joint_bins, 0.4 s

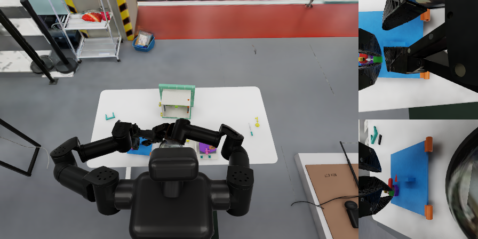R joints -57 -15 76 -97 137 -50 -15, 384 207 89, 7 70 -71, -100 9 -1, 26. L joints -55 61 -79 -127 -16 60 -73, 356 244 55, 0 -1 -100, -100 9 0, 11. Camera -122 -30 1256, 49 1 -87, 1 -100 -1

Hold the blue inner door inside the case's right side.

128 128 128 128 128 128 128 70 127 127 123 130 122 125 128 0
